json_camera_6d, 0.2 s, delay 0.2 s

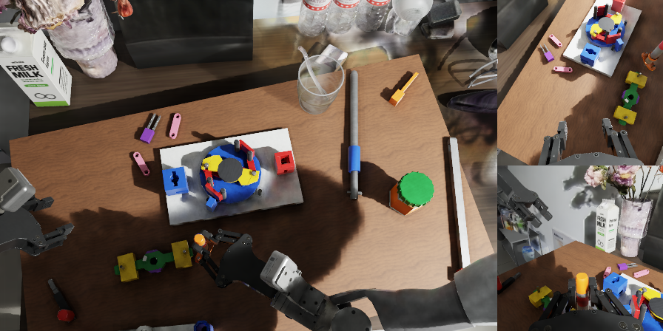R -72 119 839, -86 -48 18, 51 -82 26, 16. L -296 78 823, 50 -18 85, 66 72 -23, 47. Camera 1042, 0 -32 -95
{"right": {"position": [-0.072, 0.119, 0.839], "rotation": [-0.016, -0.316, -0.949, 0.515, -0.816, 0.263], "gripper": 0.016}, "left": {"position": [-0.296, 0.078, 0.823], "rotation": [0.564, -0.671, -0.481, 0.656, 0.718, -0.233], "gripper": 0.047}}

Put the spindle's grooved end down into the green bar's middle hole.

{"right": {"position": [-0.149, 0.134, 0.819], "rotation": [-0.005, -0.318, -0.948, 0.505, -0.819, 0.272], "gripper": 0.001}, "left": {"position": [-0.296, 0.078, 0.823], "rotation": [0.564, -0.672, -0.480, 0.656, 0.718, -0.233], "gripper": 0.046}}
